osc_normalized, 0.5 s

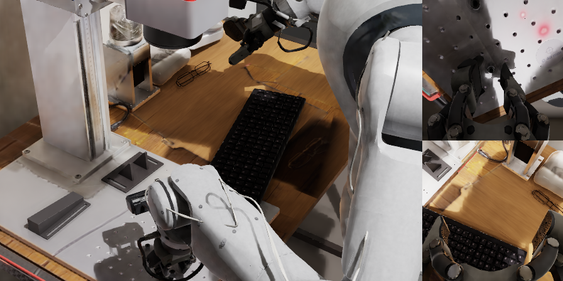R 354 -340 189, 79 23 -57, 29 -96 2, 121. L 331 184 34, 20 -24 -95, -77 -64 0, 22. Camera 80 934 921, 19 -77 -61, -97 -24 0

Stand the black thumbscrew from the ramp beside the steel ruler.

[0.000, 0.000, 0.000, 0.000, 0.000, 0.000, -1.00, 0.014, -0.011, 0.006, -0.009, -0.010, 0.000, 0.63]
